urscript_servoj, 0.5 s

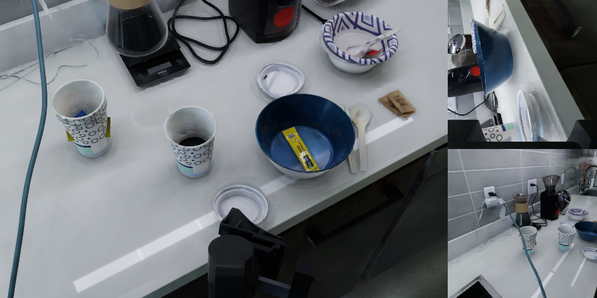R joints 17 82 26 30 14 97, 378 116 44, 90 2 -43, -43 -1 -90, 34. Camera -2 -5 813, 54 19 -82, 33 -94 0
servoj([0.2984, 1.4381, 0.4499, 0.5323, 0.2523, 1.6893])
rq_move(139)

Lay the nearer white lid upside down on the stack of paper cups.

servoj([0.2954, 1.4483, 0.4600, 0.5320, 0.2513, 1.6888])
rq_move(180)
